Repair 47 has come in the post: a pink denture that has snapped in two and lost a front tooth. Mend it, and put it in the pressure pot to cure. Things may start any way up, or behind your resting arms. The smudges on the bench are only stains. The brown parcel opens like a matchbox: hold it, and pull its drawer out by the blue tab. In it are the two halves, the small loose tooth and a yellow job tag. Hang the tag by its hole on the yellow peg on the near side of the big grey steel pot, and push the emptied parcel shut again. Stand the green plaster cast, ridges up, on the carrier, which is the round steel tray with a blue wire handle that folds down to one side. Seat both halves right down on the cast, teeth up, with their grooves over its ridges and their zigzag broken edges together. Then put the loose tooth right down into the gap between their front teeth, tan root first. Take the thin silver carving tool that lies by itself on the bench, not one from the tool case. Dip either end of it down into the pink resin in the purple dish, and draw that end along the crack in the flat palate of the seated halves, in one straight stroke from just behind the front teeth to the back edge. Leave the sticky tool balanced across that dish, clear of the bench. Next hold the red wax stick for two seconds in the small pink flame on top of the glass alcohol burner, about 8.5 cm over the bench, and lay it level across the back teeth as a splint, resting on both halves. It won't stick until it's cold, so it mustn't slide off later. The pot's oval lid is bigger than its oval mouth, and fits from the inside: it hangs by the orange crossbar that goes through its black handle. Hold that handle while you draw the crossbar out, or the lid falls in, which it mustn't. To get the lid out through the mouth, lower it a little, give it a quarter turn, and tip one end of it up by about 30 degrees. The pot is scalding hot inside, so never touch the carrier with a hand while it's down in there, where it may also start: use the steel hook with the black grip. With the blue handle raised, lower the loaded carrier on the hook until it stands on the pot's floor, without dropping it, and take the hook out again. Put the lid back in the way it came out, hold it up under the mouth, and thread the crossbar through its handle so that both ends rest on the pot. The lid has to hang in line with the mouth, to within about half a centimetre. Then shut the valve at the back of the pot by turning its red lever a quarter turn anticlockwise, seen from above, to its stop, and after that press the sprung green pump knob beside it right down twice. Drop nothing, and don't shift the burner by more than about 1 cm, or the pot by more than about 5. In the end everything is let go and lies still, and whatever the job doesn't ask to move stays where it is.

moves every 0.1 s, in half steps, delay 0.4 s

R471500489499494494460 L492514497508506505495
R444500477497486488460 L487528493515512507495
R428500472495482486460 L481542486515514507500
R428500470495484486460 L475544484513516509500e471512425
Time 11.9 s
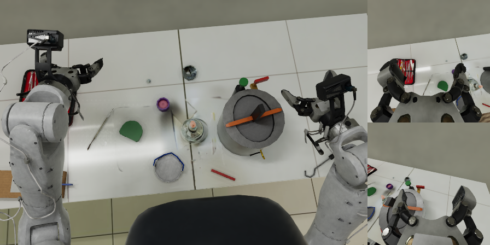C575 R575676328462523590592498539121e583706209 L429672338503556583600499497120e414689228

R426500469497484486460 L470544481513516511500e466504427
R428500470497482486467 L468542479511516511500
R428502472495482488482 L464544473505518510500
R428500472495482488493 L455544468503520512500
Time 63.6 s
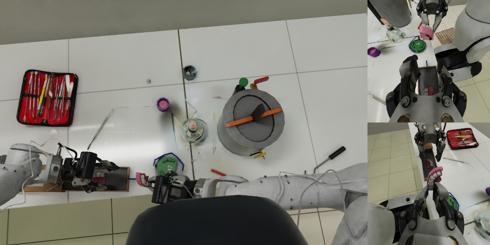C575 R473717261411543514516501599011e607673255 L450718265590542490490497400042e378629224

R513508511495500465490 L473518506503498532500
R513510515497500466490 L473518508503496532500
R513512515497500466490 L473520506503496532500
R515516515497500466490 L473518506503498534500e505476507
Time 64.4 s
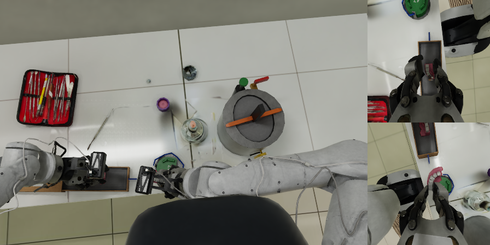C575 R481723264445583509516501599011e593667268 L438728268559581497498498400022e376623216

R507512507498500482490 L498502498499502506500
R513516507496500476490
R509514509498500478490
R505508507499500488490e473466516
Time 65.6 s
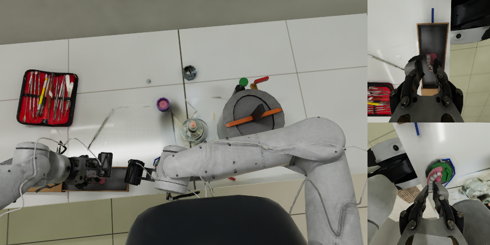C575 R487731267490599501517501599011e570656278 L432732269538593500500500400022e378619219

hold
hold
hold
hold
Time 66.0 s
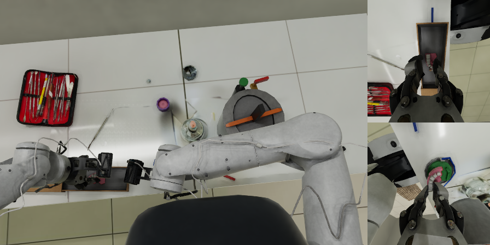C575 R488732268494600501517500599011e567652279 L432732268538593500500500400022e378618220

R500506500502502500490
R500512500
R500512498
R500514498e492480503
R500514500e490478505
R503510506
R502510504
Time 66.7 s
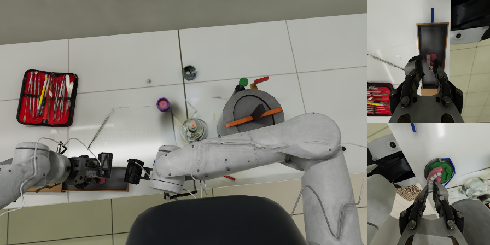C575 R487733268493600502518499598011e567652279 L432732269538593500500500400022e378618220

R500512500
R502512498
R502510498e494490501
R500508500e494486501
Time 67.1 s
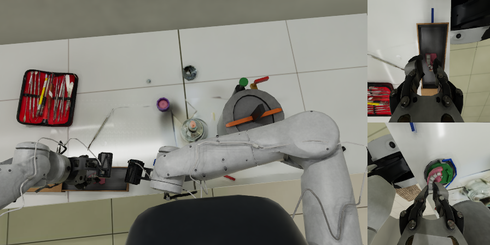C575 R487735268494600502518499598011e565650280 L432732269538593500500500400022e378618220

R502506502
R502508502
R500508500
R500508500
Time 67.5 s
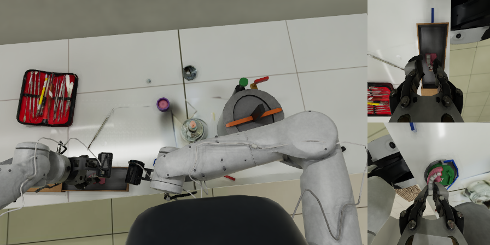C575 R487737268493600502518499598011e565649280 L432732269538593500500500400022e378618220

R500500500
R500500500
hold
hold
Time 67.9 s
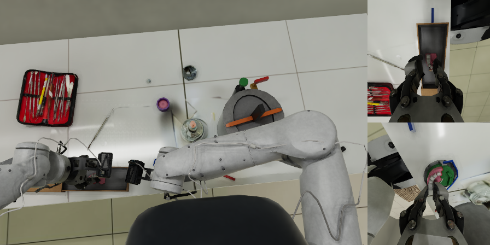C575 R487738268493600502518499598011e564649280 L432732269538593500500500400022e378618220

R500500500500500500514
R500500500500500500510
R500500500500500500508
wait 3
R506472501
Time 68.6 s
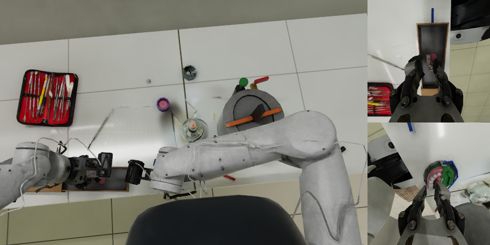C575 R487738268493600502518499598020e564649280 L432732269538593500500500400022e378618220

R510442501 L500500502
R530438507 L498504502501500510500
R549452512 L498508502500500520500
R563462512 L500508498500502524500
R563462512 L500508498500502524500
R565462510500498502500e571456488 L500508498500502522500
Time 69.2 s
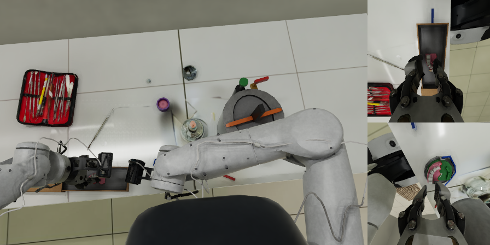C575 R489732268494600502518499598020e567645280 L432732269537593500500500400022e379617221

R565464512e572456482 L502510498500502522500
R567466514 L502514498500502522500
R567466510 L502516496498502522500
R567466510 L500518496498502522500
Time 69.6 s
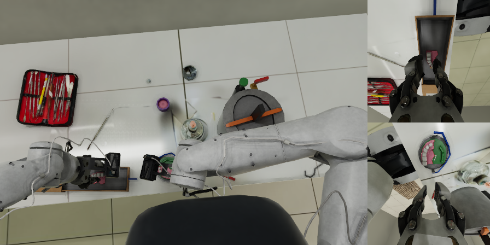C575 R501724270493600502517499598020e580639279 L431734269521598500500500400022e382615227

R567466510500500502500 L502524498499502514500
R567466510 L502528496
R567468510e566468454 L498530498e501524510
R565468510e563468449 L498518500e498518504
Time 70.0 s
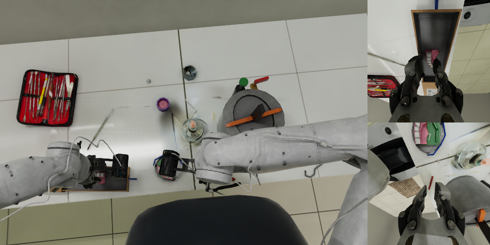C575 R514717273493600502517499599020e594633275 L430736269505600500500500400022e387613235

R567466512 L500506500
R561468509
R540480506
R532484505500500502500
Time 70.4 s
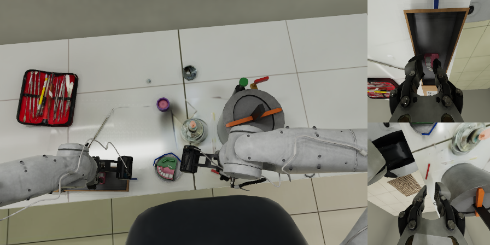C575 R527711275492600501516500599020e608628267 L431741269501600500499500400022e390616240

R532484503e525484468
R530484503e523480470
R524486504
R520490504
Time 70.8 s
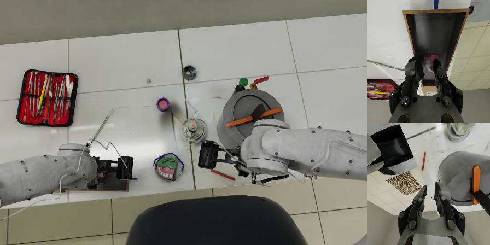C575 R538705276492600502516499599020e617626258 L431741269501600500499500400022e390616240

R516492501
R514492499
R514494499e507484485
R514494499e505480484
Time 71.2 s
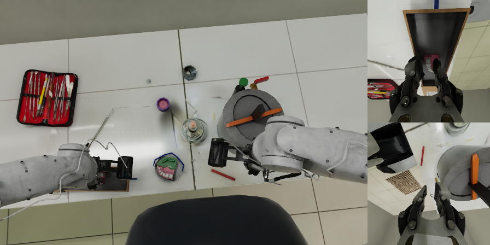C575 R543703277491600502516500599020e621624253 L431741269501600500500500400022e390617240

R514492501
R506494501 L500500500500500500492
L500500500500500500492
L500500500500500500487
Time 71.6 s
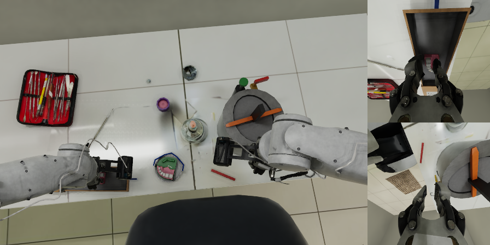C575 R546701278491600502516500599020e623623250 L431741269501600500500500400022e390617240

L500500500500500500489
L500500500500500500492
L500500500500500500495
L500500500500500500495
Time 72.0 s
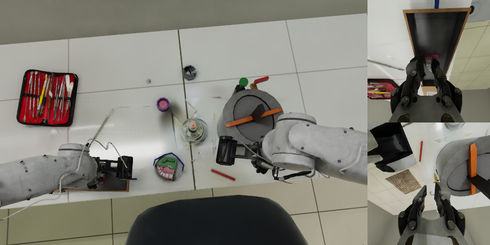C575 R547700278491600502516499599020e624622249 L431741269501600500500500400013e390617240

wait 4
L500472500
L500444500
L526430504
L548432506
L567450510504504498490
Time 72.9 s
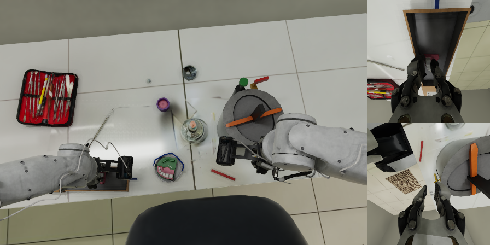C575 R547700278491600502516500599020e624622248 L431741269500600500500500400011e390616240

L571468512504506498490e524494528
L574478507500506498490e527502535
L576490509500506498490
L577498511500506498490
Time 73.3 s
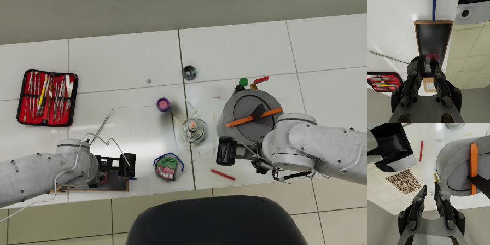C575 R547700278491600502516500599020e624622248 L435730269500600499501499400011e389610237

L575502513500506498490
L573506515500508498490
L573512517500508498490
L573514517498506498490e546530542
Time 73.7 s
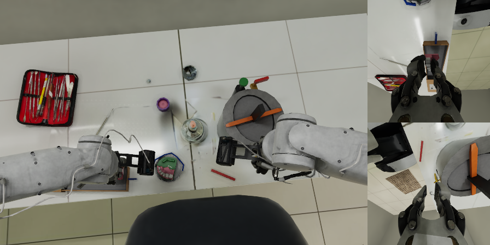C575 R547700278491600502516500599020e624622248 L451725272502600501498501400011e397610245

L573516517498508500490e549534540
L573516517500508500490
L567514514500508502490
L543510508
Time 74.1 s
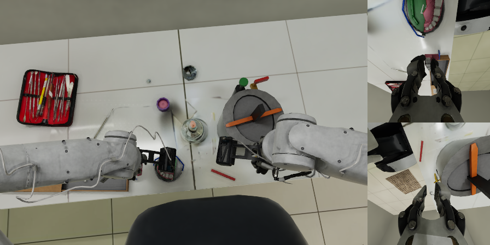C575 R547700278491600502516500599020e624622248 L465727275503600501494501400011e407612254

L537508507498504500490
L536508507498504502490
L536508507
L528508504500504500490e521518510
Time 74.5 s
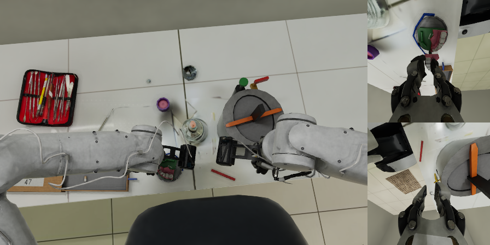C575 R547700278491600502516500599020e624622248 L478729278502600501489501401011e417617261

L522506502500504500490
L520504502
L518502502500504502490
L516504501
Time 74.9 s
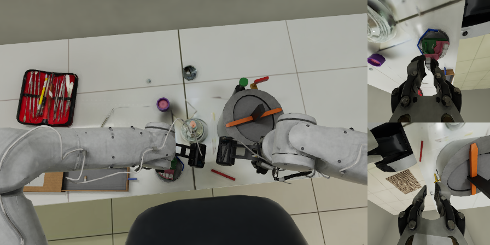C575 R547700278491600502516500599020e624622248 L484731280501600500487500401011e423619264

L518504500
L516504499
L510502499
L504500498
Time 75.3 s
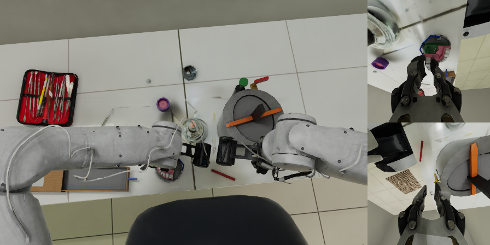C575 R547700278491600502516500599020e624622248 L487732281501600501485501401011e426621265

hold
hold
hold
hold
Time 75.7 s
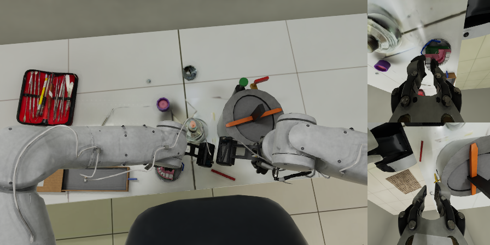C575 R547700278491600502516500599020e624622248 L489732281500600500485501401011e428622266

L500506500500504502490
L500512500
L498512500
L496514498
L496516500500500502490
L496514500
L498514500
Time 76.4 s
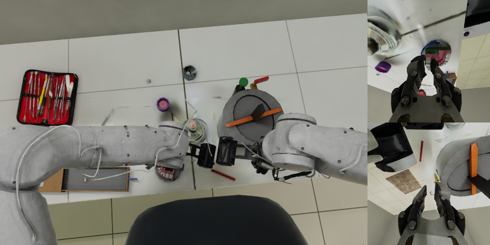C575 R547700278491600502516500599020e624622248 L490733281500600500483500401011e429622266

L498514500
L498514498
L498510500
L498510500
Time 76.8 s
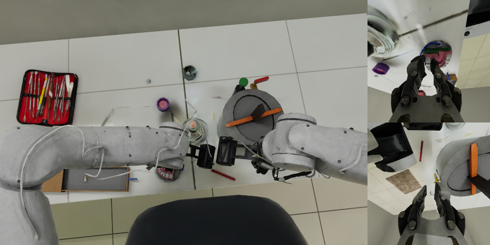C575 R547700278491600502516500599020e624622248 L490735281499600500483500401011e430624266

L498508500
L498510498
L498510500
L498510500500498500490
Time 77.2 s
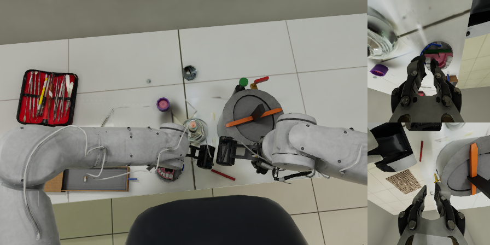C575 R547700278491600502516500599020e624622248 L490737281499600500483500401011e430625266

L498508500
L500500500
hold
hold
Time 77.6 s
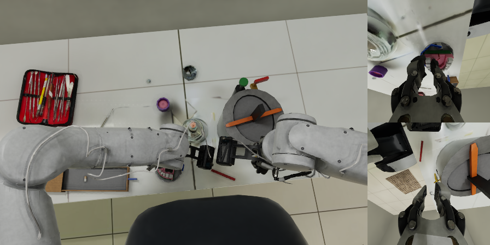C575 R547700278491600502516500599020e624622248 L489739281499600500483500401011e430626267

hold
L500500500500500500514
L500500500500500500510
L500500500500500500507
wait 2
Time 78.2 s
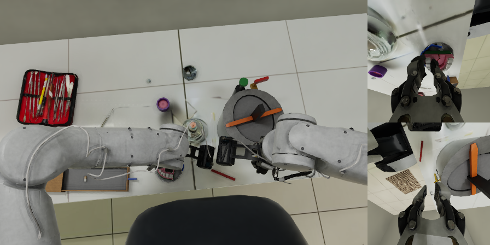C575 R547700278491600502516500599020e624622248 L489739281499600500484500401011e430626267

hold
L496474500500498500500
L490446497500494500500
L472450498502480498500
L454470494502470498500
L443486489500466500500
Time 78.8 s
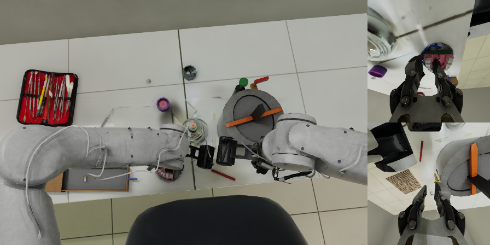C575 R547700278491600502516500599020e624622248 L489738280499600500484500401020e429625266

L443490489500464502500e440504479
L443492487500464500500e438508474
L449494483498464498500
L447494485498464500500
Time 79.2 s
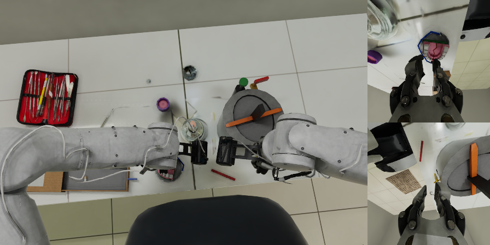C575 R547700278491600502516500599020e624622248 L483730279500600500500500400020e422621264

L443494487500464500500
L443494487500464500500
L445496485500464500500
L445498487500464500500e445512459
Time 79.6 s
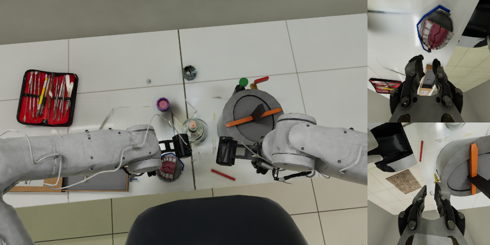C575 R547700278491600502516500599020e624622248 L472729277499600500526500403020e411621259

L445500487500464498500e444514455
L447504485498464498500
L447504485498464498500
L445508485500464500500
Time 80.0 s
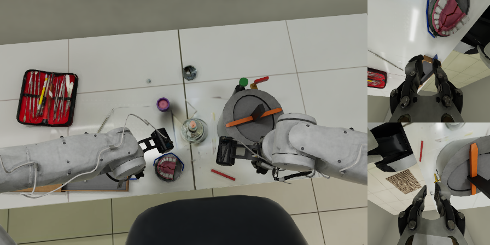C575 R547700278491600502516500599020e624622248 L461728275499600500550501413020e401621252

L445508485500462500500
L447510483500464500500
L445512483500464500500
L445514483498464498500e463522444
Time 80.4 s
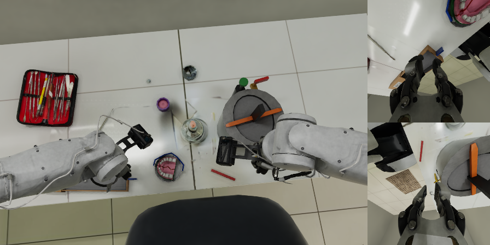C575 R547700278491600502516500599020e624622248 L450728273500600500570500429020e391623243

L447516483498462498500e465524445
L447516485500462500500
L447516487500464500500
L467510491500478500500
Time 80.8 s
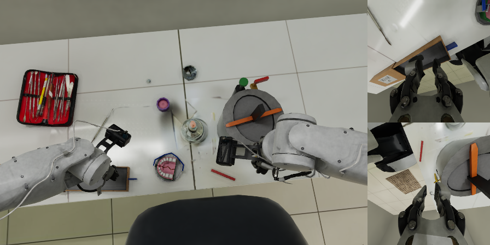C575 R547700278491600502516500599020e624622248 L439730270500600500586501450020e384624234

L469510491500480500500
L467510491500478500500
L465512491500476500500
L478508494500486500500
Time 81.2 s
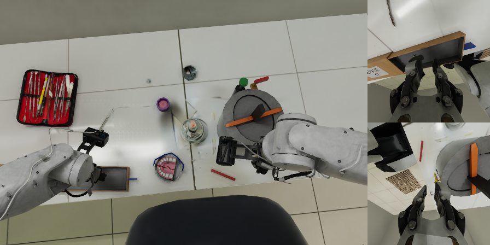C575 R547700278491600502516500599020e624622248 L430733268500600500596500472020e379628225

L482506494500490500500
L482506494500488500500
L480506494498488500500
L482506494498490500500
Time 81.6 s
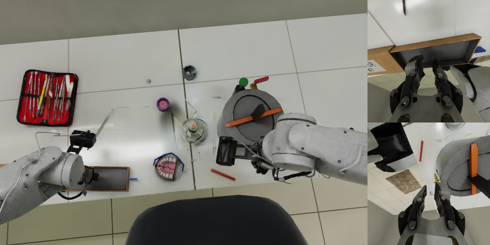C575 R547700278491600502516500599020e624622248 L424734267500600500599500485020e377629220

L482506494500490500500
L484506495500490500500
L485506493500490500500
L488504495500492500500
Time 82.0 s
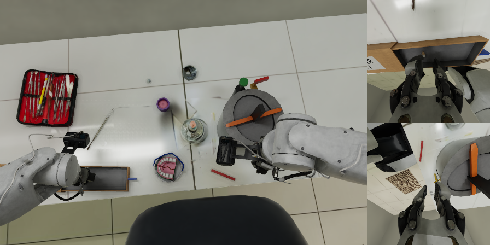C575 R547700278491600502516500599020e624622248 L421735266500600500600500492020e376629217

L494502495
hold
hold
hold
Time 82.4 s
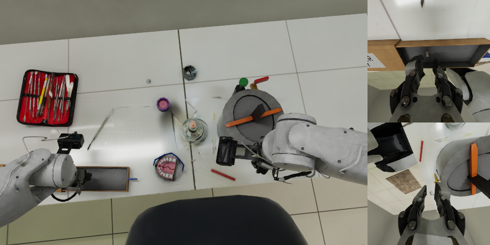C575 R547700278491600502516500599020e624622248 L418736266500600500600500499020e375630215

L498516498
L498526496
L499528492498498500500
L499518494
L498514496
L500516498
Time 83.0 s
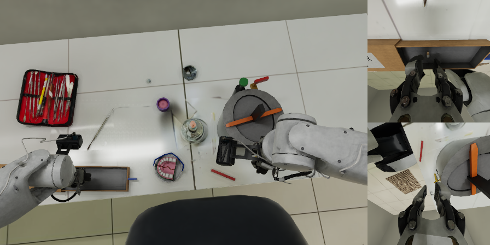C575 R547700278491600502516500599020e624622248 L418738265500600501600500500020e375630215

L502518498
L500516498
L500516498
L500514498
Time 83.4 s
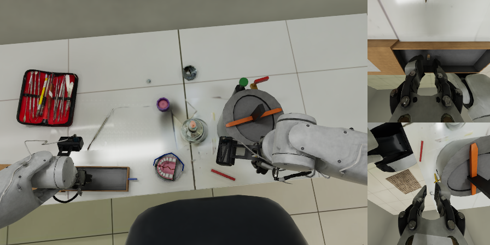C575 R547700278491600502516500599020e624622248 L417741265500600500600500502020e376631216

L502508498500500500495
L500504498500500500495
L502502498500500500492
L502502498500500500493
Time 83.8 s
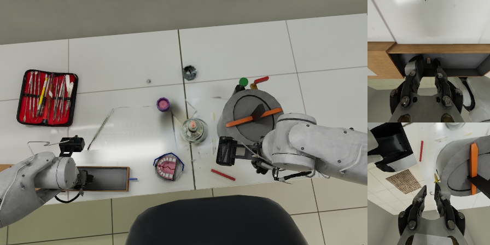C575 R547700278491600502516500599020e624622248 L417744265500600500600500501020e376632218

L502502498500500500494
L502502498500502498495
L504502498498502498495
L502502498498500500495
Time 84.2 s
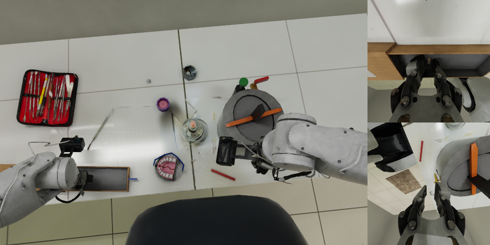C575 R547700278491600502516500599020e624622248 L417745265500600500600500502013e376632218

L500500498500500500495
L500500498500500500495
L500502498500500500506
hold
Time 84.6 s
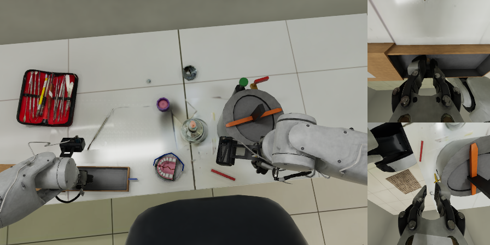C575 R547700278491600502516500599020e624622248 L418745265500600500600500502007e376632218

hold
hold
L500476498
L500452498
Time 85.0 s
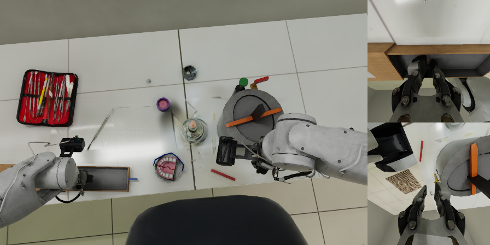C575 R547700278491600502516500599020e624622248 L417745265500600500600500502007e376632218

L476448494
L451456488
L461476488
L461490486
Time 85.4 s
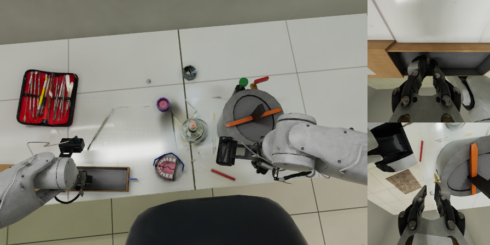C575 R547700278491600502516500599020e624622248 L417742264500600499600500502007e376632216

L448494479
L442496477
L449496483
L457498486
